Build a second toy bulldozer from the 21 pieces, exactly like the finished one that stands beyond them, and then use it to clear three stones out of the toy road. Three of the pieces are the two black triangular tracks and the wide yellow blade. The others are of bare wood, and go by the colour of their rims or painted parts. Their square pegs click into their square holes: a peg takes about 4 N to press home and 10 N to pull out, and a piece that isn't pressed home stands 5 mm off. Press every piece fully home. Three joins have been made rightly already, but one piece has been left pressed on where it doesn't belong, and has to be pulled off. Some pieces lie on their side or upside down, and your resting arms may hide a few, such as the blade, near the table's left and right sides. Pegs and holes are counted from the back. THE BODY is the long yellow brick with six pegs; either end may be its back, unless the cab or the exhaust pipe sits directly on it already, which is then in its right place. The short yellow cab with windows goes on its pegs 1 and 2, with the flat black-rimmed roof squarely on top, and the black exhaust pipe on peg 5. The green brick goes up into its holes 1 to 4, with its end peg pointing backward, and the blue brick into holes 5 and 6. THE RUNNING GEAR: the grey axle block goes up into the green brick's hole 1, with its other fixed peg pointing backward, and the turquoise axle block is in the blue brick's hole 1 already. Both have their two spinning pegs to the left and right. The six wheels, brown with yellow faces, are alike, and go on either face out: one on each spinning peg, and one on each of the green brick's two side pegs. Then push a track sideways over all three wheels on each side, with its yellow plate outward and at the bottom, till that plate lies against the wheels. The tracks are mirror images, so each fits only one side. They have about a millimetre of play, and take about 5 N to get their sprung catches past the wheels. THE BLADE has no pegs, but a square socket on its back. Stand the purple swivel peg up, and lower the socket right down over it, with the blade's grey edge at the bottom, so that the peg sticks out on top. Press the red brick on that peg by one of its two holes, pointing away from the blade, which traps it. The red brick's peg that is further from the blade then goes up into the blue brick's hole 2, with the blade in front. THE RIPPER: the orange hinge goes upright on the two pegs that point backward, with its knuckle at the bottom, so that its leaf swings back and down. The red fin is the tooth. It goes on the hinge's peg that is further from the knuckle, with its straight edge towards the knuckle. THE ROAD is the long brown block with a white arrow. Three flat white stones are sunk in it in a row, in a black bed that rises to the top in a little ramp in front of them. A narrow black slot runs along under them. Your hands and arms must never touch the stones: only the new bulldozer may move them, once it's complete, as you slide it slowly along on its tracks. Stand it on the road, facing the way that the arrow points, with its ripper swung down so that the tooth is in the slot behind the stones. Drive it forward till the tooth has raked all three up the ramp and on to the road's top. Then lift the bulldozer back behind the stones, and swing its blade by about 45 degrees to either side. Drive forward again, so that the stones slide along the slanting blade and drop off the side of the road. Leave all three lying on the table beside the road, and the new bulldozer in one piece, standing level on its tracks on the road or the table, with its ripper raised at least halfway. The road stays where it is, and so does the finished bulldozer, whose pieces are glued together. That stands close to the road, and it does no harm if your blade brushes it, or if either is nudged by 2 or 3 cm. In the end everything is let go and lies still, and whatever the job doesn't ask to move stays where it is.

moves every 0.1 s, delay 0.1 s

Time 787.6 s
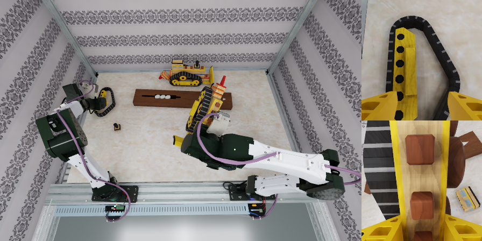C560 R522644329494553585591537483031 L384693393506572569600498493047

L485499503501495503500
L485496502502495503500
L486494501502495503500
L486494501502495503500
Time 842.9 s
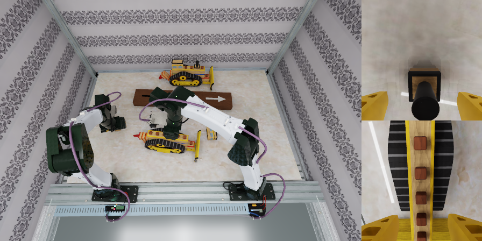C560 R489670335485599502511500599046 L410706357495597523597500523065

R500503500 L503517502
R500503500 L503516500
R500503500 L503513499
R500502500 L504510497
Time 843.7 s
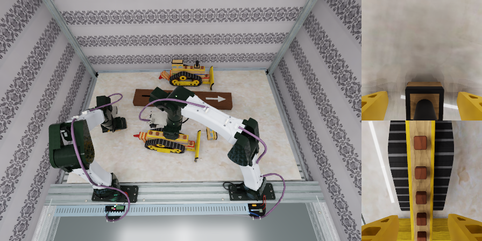C560 R489670335486599501511500599046 L409709359494597525597500523065

R499502500 L501502499
L502502499
L501502499
L501502499
L501502499
L501502499
L502502499
L501502499
L501502499
L501502499
L501502499
L501502499
L501502499
L501502499
hold
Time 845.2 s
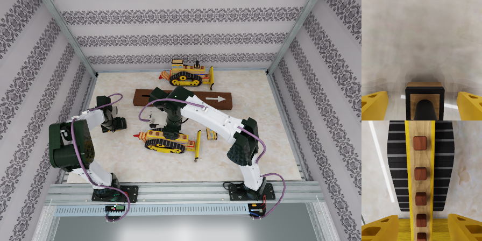C560 R488670335486599501511500599046 L409709358494597524597500523065

hold
L500500500500500500460
L500499500500500500460
L500499500500500500460
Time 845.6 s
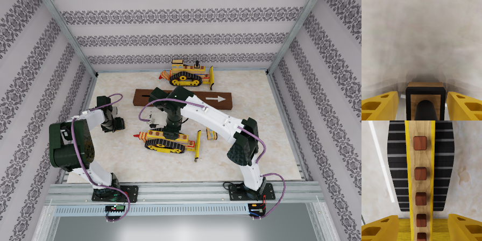C560 R488670335486599501511500599046 L409709358494597524597500523038

L500500500500500500469
L500500500500500500470
L500499500500500500470
L500499500
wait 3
R509493505502503502500 L501492500
R517486511504506504500 L501484500
R532475517506509507500 L502469500500501500490
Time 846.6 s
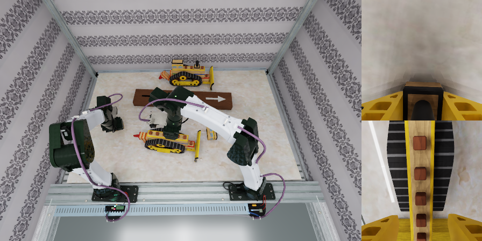C560 R490671336487599501512501599046 L409709358494597524597500523031

R543461522510512511500 L503455501500502500490
R549450523514514515500 L516447504500509500490
R549447521517514516500 L528446504500517500490
R545456516516513514500 L535456501499521500490
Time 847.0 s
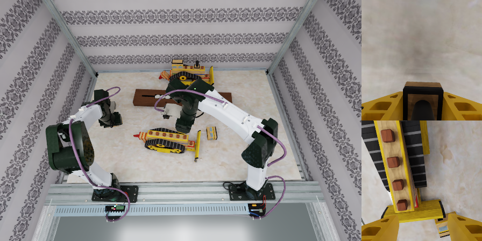C560 R506661342480597510527496596046 L412697363495596526598500519031

R539466513515512512500 L534466495497521500490
R534474511513510510500 L530472491497519500490
R534476509514511510500 L529472492498519500490
R536475508515511510500 L531471494499520499490
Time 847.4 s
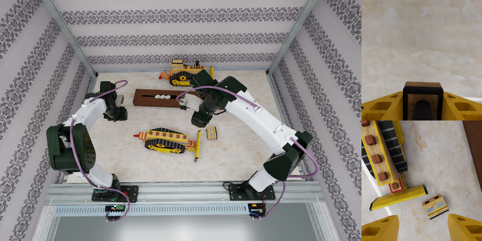C560 R520654344475594522539490591046 L421690364497597524600502501031

R536474506516511510500 L530471495500520499490
R537473505517512510500 L534471495500522498490
R537475504517512510500 L539473493500524498490
R526482504514509508500 L532478492500520498490
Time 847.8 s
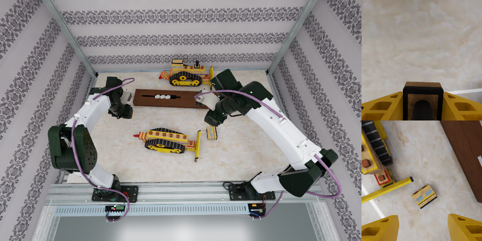C560 R533648344472590534551484584046 L430684365500597524598504483031

R521484504514508507500 L534480491499521498490
R518486504514507507500 L535480490499522498490
R513489504511505506500 L542477490499526497490
R508487505510504505500 L545477488499528497490
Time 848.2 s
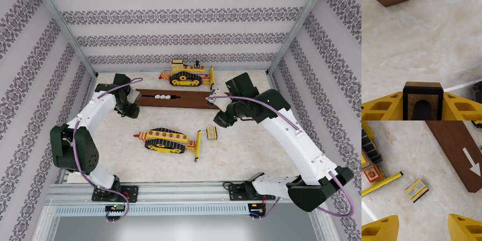C560 R540647343472586542558480579046 L440680365504597524593505464031

R500488507509501504500 L544479485498528497490
R498491506508501504500 L543483482497528498490
R498491506508501504500 L543484480497528498490
R499491506508501504500 L542485479496528499490
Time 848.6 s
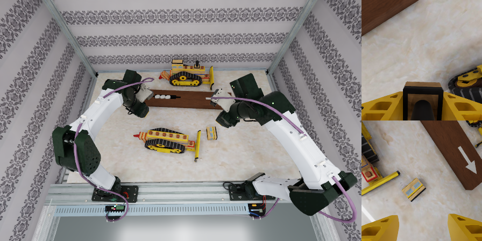C560 R541646343472586543558480579046 L453673363511597524581506442031

R499491506508501504500 L541486477496528499490
R499491505508501504500 L540486476496528499490
R499492505507501504500 L539486473496528498490
R499492505507501503500 L538486472496528498490
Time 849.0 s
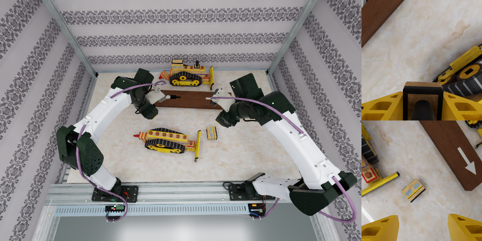C560 R541646343472586543558480579046 L466669359515597521563506423031

R499491505507501503500 L537486470496528498490
R499491505507501503500 L537486468496528499490
R499491505507501504500 L535488466496528499490
R499491505507501504500 L534490465496528499490
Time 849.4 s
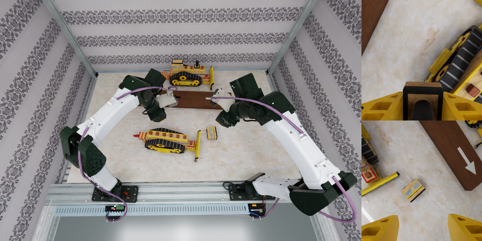C560 R541646343472586543558479578046 L478665352520597517542507409031

R499491505507501504500 L531494463496528499490
R499491505507501504500 L531497463496528499490
R499491505507501504500 L530500462496528498490
R499492504507501503500 L528500463496526498490
